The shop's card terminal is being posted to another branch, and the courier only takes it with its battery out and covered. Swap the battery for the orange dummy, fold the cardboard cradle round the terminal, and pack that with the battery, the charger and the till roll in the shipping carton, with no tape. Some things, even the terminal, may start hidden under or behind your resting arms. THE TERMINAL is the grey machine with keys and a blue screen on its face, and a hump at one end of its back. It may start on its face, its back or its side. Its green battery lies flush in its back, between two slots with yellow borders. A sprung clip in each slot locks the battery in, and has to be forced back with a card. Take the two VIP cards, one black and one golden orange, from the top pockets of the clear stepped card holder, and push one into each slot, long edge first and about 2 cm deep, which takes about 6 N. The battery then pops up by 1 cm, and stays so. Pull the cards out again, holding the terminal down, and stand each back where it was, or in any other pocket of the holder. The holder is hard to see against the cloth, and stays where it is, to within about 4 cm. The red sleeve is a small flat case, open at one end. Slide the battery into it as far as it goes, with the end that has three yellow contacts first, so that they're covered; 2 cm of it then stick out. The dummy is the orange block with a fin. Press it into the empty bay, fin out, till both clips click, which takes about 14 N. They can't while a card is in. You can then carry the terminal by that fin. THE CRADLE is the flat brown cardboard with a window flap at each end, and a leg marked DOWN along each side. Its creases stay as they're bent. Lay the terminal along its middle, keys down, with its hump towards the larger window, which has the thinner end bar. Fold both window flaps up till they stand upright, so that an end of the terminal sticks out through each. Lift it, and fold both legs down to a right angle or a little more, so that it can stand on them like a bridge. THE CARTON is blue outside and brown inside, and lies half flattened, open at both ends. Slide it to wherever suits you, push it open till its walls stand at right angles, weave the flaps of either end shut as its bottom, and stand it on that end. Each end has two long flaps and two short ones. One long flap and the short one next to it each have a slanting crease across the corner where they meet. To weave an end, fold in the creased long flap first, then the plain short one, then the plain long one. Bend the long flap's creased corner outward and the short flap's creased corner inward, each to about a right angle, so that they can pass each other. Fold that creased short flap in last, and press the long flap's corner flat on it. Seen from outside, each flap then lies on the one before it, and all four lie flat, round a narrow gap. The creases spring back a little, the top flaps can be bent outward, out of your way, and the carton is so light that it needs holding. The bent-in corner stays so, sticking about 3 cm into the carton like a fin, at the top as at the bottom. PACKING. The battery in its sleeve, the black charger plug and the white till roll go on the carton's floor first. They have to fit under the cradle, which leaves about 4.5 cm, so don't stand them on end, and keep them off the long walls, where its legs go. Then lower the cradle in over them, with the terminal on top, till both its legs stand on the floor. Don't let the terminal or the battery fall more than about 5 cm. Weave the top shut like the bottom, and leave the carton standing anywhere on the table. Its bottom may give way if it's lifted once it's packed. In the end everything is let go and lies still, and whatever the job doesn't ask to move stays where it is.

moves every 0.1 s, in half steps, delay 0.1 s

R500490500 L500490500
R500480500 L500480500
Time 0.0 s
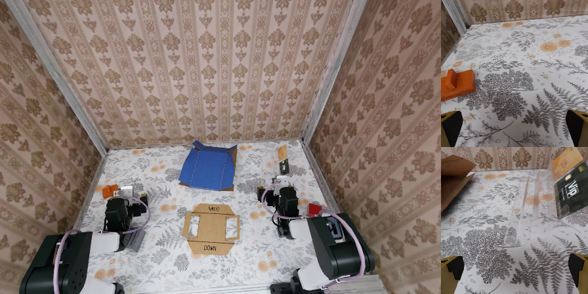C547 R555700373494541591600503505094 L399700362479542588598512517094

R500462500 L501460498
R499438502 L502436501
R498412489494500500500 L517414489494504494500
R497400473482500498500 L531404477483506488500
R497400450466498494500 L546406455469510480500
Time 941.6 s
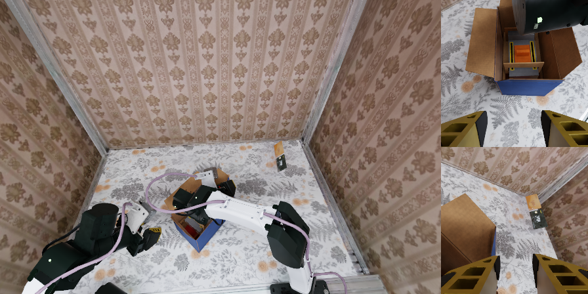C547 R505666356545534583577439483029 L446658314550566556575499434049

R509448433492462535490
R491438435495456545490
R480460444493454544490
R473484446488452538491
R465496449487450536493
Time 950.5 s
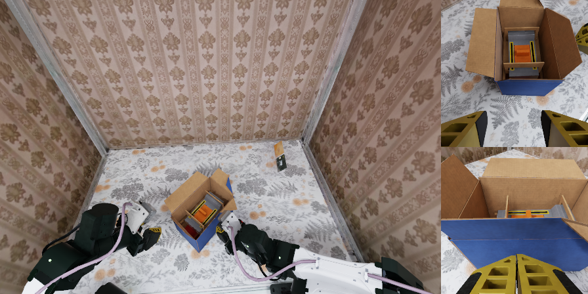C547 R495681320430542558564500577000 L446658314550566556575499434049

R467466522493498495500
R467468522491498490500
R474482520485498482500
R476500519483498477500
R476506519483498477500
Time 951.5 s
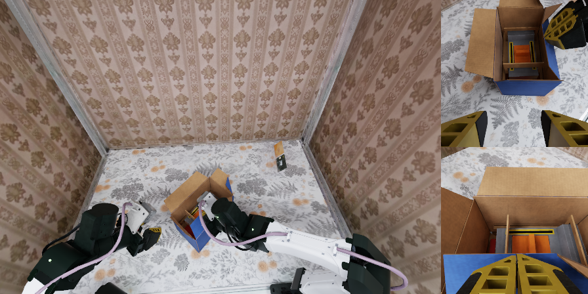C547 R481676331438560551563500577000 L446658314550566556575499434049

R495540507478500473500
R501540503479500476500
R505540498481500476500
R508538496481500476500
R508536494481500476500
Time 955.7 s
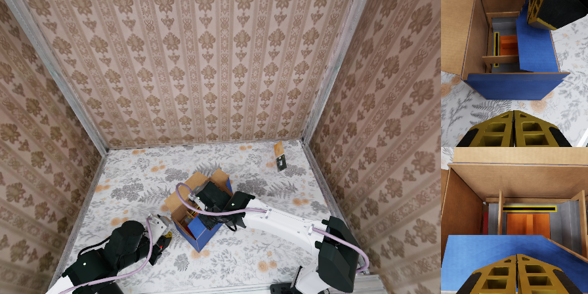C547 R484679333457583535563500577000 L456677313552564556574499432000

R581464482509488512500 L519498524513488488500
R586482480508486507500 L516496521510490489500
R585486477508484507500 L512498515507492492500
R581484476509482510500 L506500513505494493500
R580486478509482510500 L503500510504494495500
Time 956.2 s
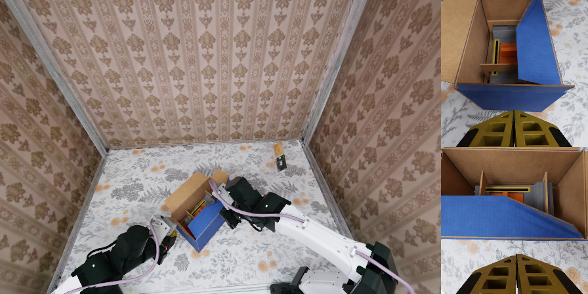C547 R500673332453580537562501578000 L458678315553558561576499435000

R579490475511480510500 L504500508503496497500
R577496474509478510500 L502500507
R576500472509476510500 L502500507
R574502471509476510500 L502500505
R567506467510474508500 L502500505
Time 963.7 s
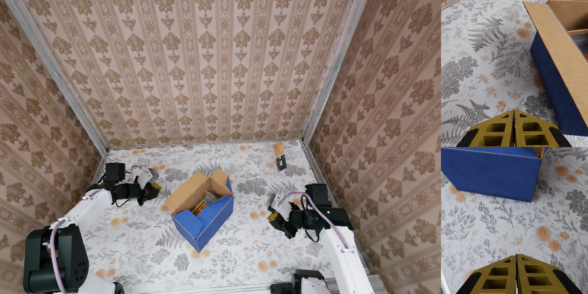C547 R541676325438571533548501588000 L437685362571558540555488417000

L556504516540552453500
L563508508538546454500
L558500499531538462500
L557502484522532468500
L556502475516526474500
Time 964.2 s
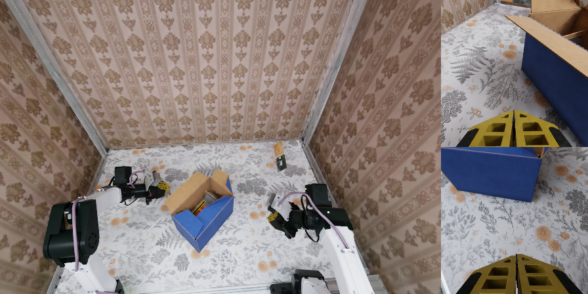C547 R541676325438571533548501588000 L444692367588535531534495406000

L552504472511522476500
L545506476505518479500
L537504479502516482500
L530502481500516483500
L526502480496514486500
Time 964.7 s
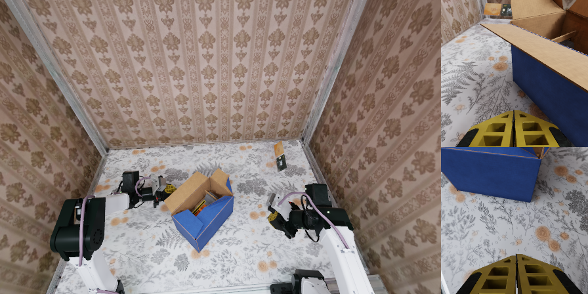C547 R541676325438571533548501588000 L451695366593527527527502404000

L526504475494514487500
L527508471492512487500
L527508471491512488500
L522506474491512488500
L516502478493512491500
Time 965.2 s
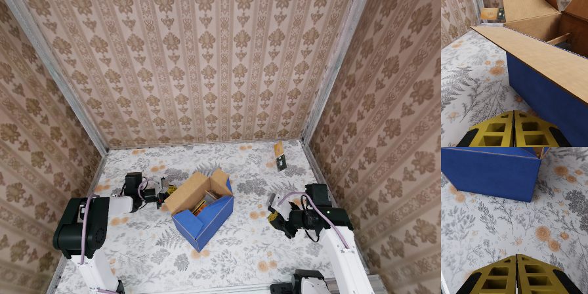C547 R541676325438571533548501588000 L454696364594524526526504403000

L511502481493510491500
L512504479491510490500
L512504479491510490500
L512506479488512492500
L512506479488512492500
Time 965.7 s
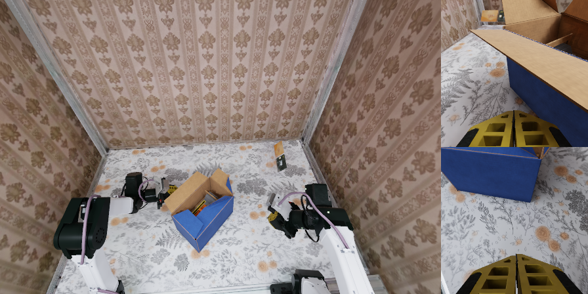C547 R541676325438571533548501588000 L454695365594523526526505404000

L512506479488512492500
L512504479490512492500
L512502479490512492500
L512502479490512492500
L512502479490512492500
L512502479490512492500
L512502479490512492500
L511504481490510492500
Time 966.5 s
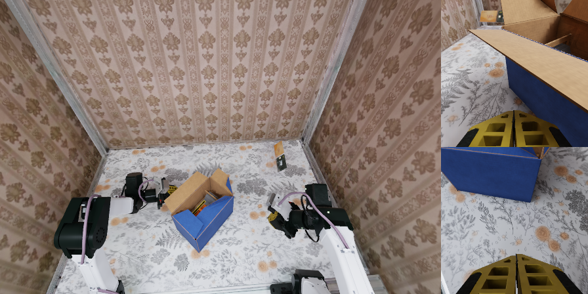C547 R541676325438571533548501588000 L455695364594522525525504403000

L507504486491508495500
L503502492492504497500
L500500494494502498500
L501500498
hold
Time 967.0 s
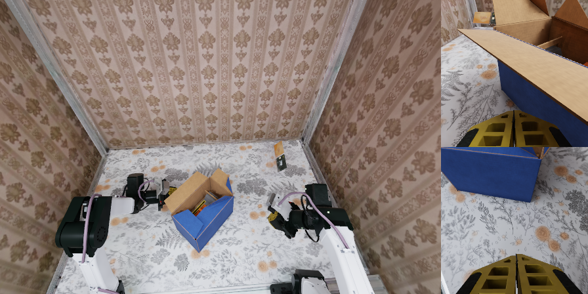C547 R541676325438571533548501588000 L456696362595521521522501402000

hold
L501494498
L501486496
L501478496
L503470497497500501500
L503462499499500504500
L502452501502500505500
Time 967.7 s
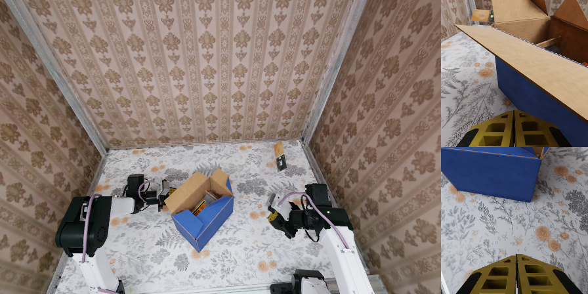C547 R541676325438571533548501588000 L456696361596521520521496402000

L500444506506500508500
L498446506507500511500
L498452506506498513500
L497458503504496514500
L497458501503496516500
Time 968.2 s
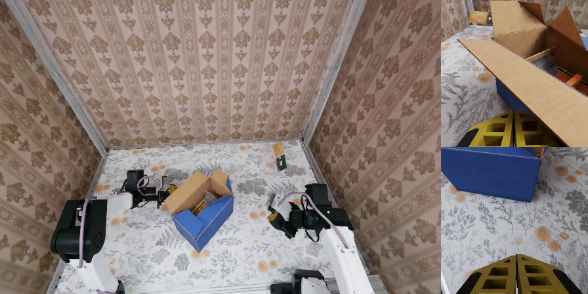C547 R541676325438571533548501588000 L457691361595524518520496402000

L499456502505496517500
L500456500505498515500
L503456499505498515500
L503458497505498517500
L504458495505496517500
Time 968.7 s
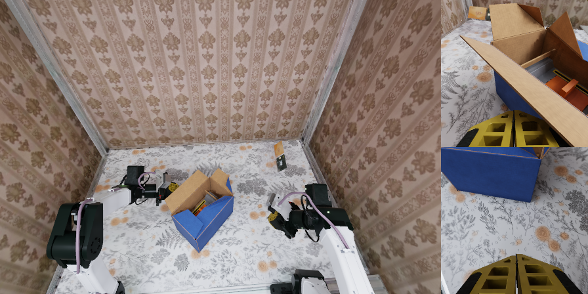C547 R541676325438571533548501588000 L457687361594530518520495402000

L504456495507496517500
L504454495507496515500
L504454495507498515500
L505456493507498515500
L507458492505498517500
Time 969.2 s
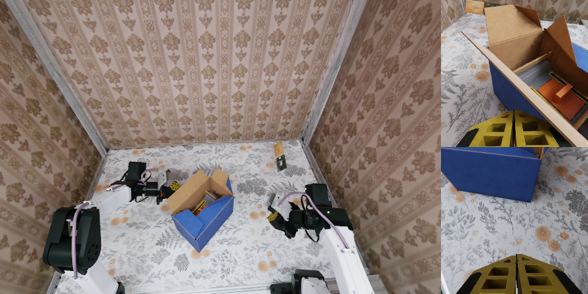C547 R541676325438571533548501588000 L459683360591537517520494402000

L508460488505498517500
L510460489507498515500
L511460487507498515500
L511460487507496515500
L510458489507496515500
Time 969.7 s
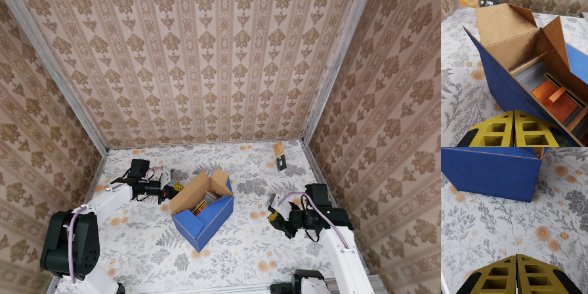C547 R541676325438571533548501588000 L462681358588544516520495402000

L510460489505496515500
L510460489505496515500
L511464487504496514500
L512466485504496514500
L512468485504494514500
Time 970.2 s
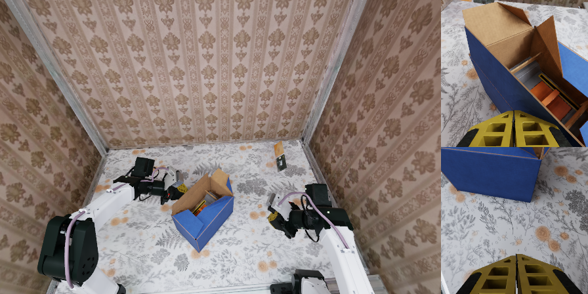C547 R541676325438571533548501588000 L465679355585551515519496402000

L512468485504494514500
L512470485504494514500
L511472487504494514500
L511474487503494516500
L512476483501496515500
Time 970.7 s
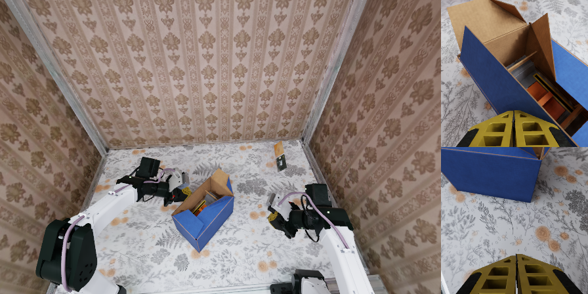C547 R541676325438571533548501588000 L469679353581557515520497402000

L513480481500496517500
L512484479500496517500
L510486478500496517500
L509488480498494516500
L507492481498494518500
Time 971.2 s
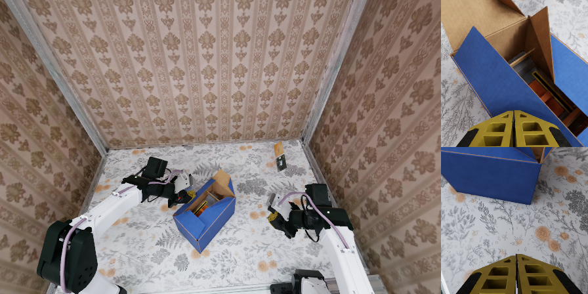C547 R541676325438571533548501588000 L473680351575564514520499402000

L507494481498494518500
L505498480498496518500
L502502482497496520500
L499506485497494520500
L498510489496494522500
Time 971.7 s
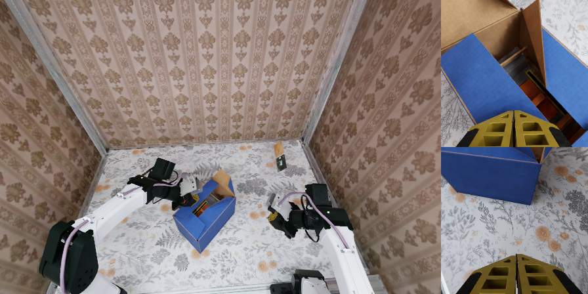C547 R541676325438571533548501588000 L476681348570571513519499402000

L494508494496492518500
L491510497496492518500
L490516499495492520500
L489518500495494520500
L490522499495494520500
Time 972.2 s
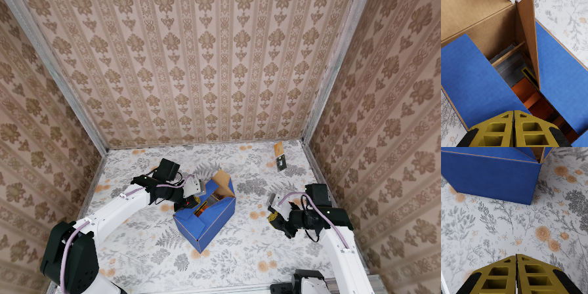C547 R541676325438571533548501588000 L477682346565575513519500402000

L491528497495494521500
L490524499495494520500
L488518498497494516500
L487512500495494513500
L485510499496494511500
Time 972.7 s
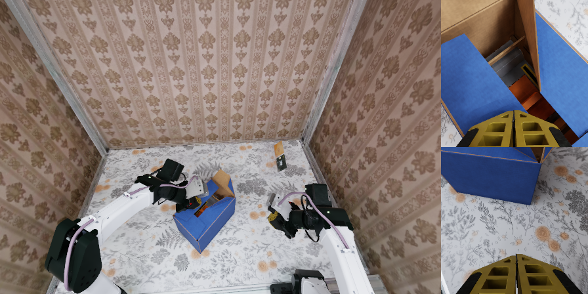C547 R541676325438571533548501588000 L478684346561578512519500402000

L487510500496494511500
L487510500497494509500
L487510500497494509500
L487510500497494509500
L487510500497494509500
L487510500497494509500
L487510500497494509500
L487510500497496509500
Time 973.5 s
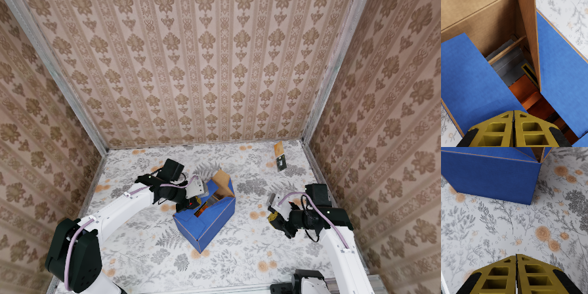C547 R541676325438571533548501588000 L477684346560579512520500402000

L488510498497496508500
L488510498497496508500
L490510499498498506500
L490508499498498506500
L490508499498498506500
L490508499498498506500
L490508499498498506500
L490508499498498506500
L490510499498498506500
L490508499498498506500
L490508499498498506500
L490508499498498506500
L490508499498498506500
L491508497
L491508497
L490508499
L490508499
L491508497
L491508497
L491508497
L490508499
L490508499
L492508497
L492506497
R507504522500496500500 L489492496
R514506543500490500500 L487476495
